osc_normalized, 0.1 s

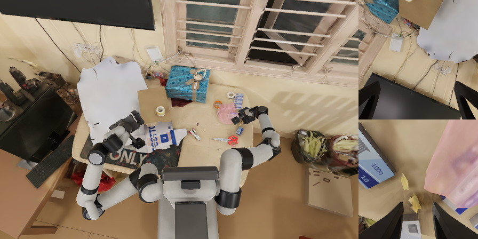R 490 -388 26, 8 4 -100, 89 44 9, 35. L 280 254 468, 77 2 -63, -35 85 -40, 89. Camera -153 21 1267, 47 2 -88, -1 -100 -2

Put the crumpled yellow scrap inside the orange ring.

[0.000, -0.002, -0.019, -0.014, 0.015, -0.003, 0.20, 0.000, 0.000, 0.000, 0.000, 0.000, 0.000, -0.98]
